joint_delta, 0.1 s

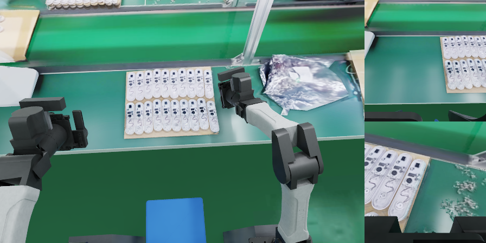R joints 11 129 86 1 -5 -4, 547 -194 16, 72 22 -66, 28 -96 -1, 22. L joints 0 71 71 -42 1 0, 333 302 242, 75 -2 -66, -2 -100 0, 73. Camera 41 -3 916, 42 -1 -91, -5 -100 -1

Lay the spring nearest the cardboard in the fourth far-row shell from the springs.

R500506497508506505502
